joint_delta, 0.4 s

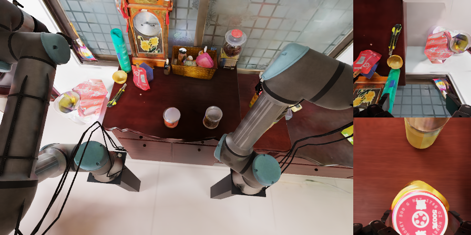R joints 59 -71 118 -137 -90 -31, 503 -496 25, 1 -1 -100, 0 100 -1, 87. L joints 94 -121 110 -108 -92 4, 368 498 427, 49 0 -87, 0 100 0, 87. Camera -184 7 957, 46 2 -89, 8 -100 2

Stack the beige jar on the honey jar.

R499444471584501499501 L500500500500500500501
